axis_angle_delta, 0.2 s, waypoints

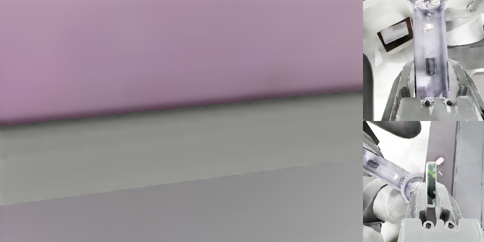R 121 121 36, -4 71 -70, 100 9 4, 10. L 15 167 -31, 60 -26 -76, -40 -92 0, 38. Camera 636 -47 394, -82 19 -54, 23 97 0

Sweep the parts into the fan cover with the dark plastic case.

right position: 1.4 1.1 -0.1; rotation: -0.15 0.00 -0.99 2.5; gripper: 0.0
left position: 0.0 1.5 -0.1; rotation: -0.49 -0.31 0.82 0.6; gripper: 0.0
